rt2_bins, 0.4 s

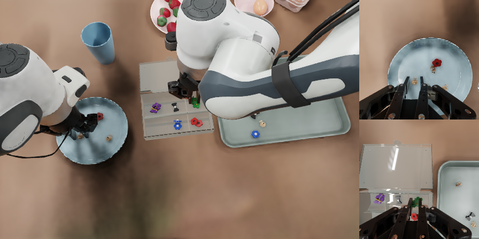R 440 -1 40, 0 0 -100, 0 -100 0, 17. L 386 307 22, 0 0 -100, 1 -100 0, 28. Camera 110 74 750, 36 -4 -93, -13 -99 -1

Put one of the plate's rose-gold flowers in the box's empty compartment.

0 127 126 137 127 128 128 175 128 130 128 128 127 128 255
